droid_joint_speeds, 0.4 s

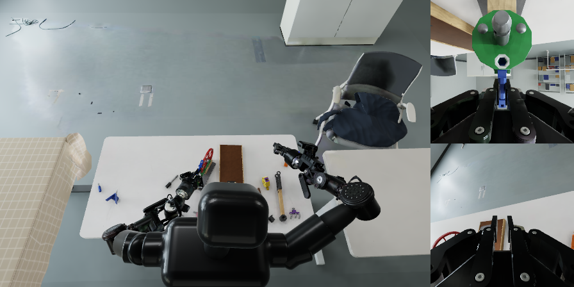R joints 114 -59 -57 95 -33 -9 10, 497 -296 281, 80 33 -50, 10 -90 -43, 17. L joints -16 22 -34 -104 -43 7 -32, 420 87 138, 87 -39 -31, 41 91 1, 10. Camera -134 13 1267, 54 -1 -84, 1 -100 2

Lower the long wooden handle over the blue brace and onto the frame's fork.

[0.03, -0.02, -0.05, 0.04, -0.06, 0.04, -0.04, 0.64, 0.00, 0.00, 0.00, 0.00, 0.01, 0.00, 0.01, 1.00]
